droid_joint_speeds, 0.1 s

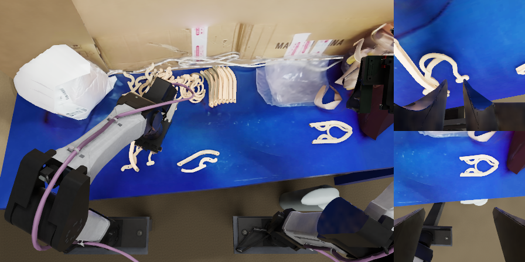R joints -33 92 111 -87 -16 -31, 271 -373 295, 46 3 -89, 2 -100 -2, 87. L joints -26 98 59 -50 -3 -5, 233 119 42, 6 2 -100, -37 -93 -4, 19. Camera 56 -13 811, 28 0 -96, 0 -100 0

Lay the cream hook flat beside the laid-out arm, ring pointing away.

[0.00, -0.01, -0.03, 0.02, 0.00, 0.00, 0.00, 0.06, 0.11, -0.12, 0.22, 0.05, 0.06, 0.79]
